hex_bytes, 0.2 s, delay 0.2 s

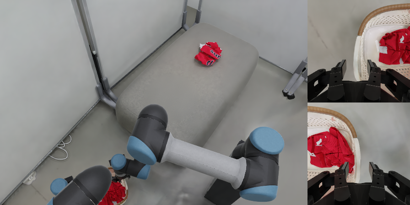R -172 1490 433, 1 100 0, 91 0 41, 41. L -439 1489 313, 1 100 -1, 91 0 41, 41. Camera 1677, 0 84 54, 100 0 0

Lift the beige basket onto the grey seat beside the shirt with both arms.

8028038198018078009427FB80281F7FC7F5800930
